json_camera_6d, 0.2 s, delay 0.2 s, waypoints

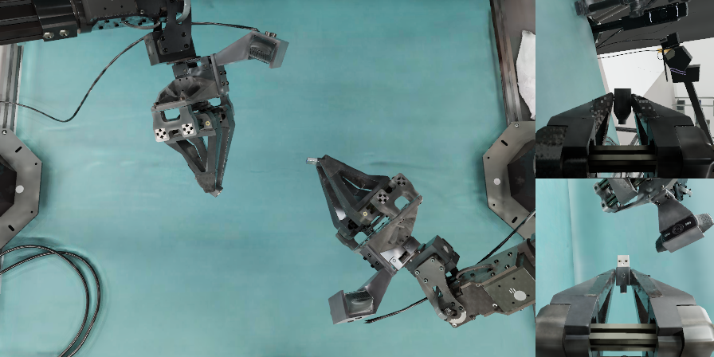R 73 -10 574, -68 -71 19, 13 -37 -92, 13. L -67 -2 569, 21 95 21, -19 25 -95, 16. Camera 794, 1 -21 -98
{"right": {"position": [0.073, -0.010, 0.574], "rotation": [-0.721, 0.603, -0.341, 0.126, -0.370, -0.920], "gripper": 0.013}, "left": {"position": [-0.067, -0.002, 0.569], "rotation": [0.958, -0.157, -0.238, -0.194, 0.252, -0.948], "gripper": 0.016}}

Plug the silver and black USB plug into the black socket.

{"right": {"position": [0.062, -0.003, 0.557], "rotation": [-0.695, 0.667, -0.268, 0.104, -0.276, -0.955], "gripper": 0.000}, "left": {"position": [-0.053, -0.009, 0.560], "rotation": [0.920, -0.355, -0.167, -0.100, 0.200, -0.975], "gripper": 0.000}}
